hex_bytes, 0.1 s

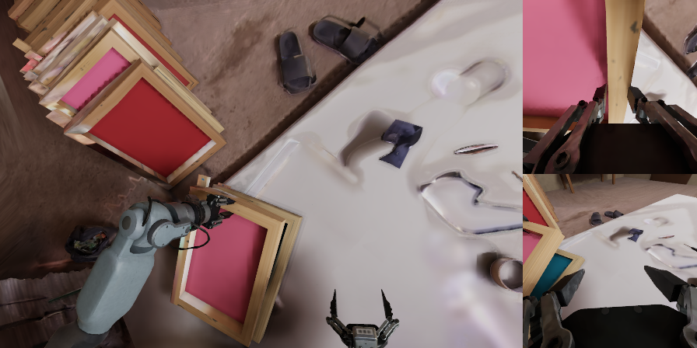R -2 728 -142, -5 57 82, 100 0 6, 101. L -339 763 61, 25 95 17, 35 -26 90, 32. Camera 951, -31 93 19, 95 31 0

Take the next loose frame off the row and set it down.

80080080080080080000081B80F8B986B7F87F7FFF
